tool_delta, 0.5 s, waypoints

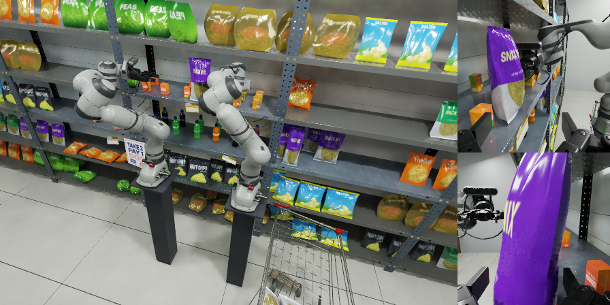R -158 512 1621, -95 6 31, 31 1 95, 88. L -437 485 1547, 99 13 2, 2 0 -100, 85. Camera 1415, 4 56 83, 100 -6 0

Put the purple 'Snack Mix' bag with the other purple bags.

R500501500500501501483 L500500500500500500501
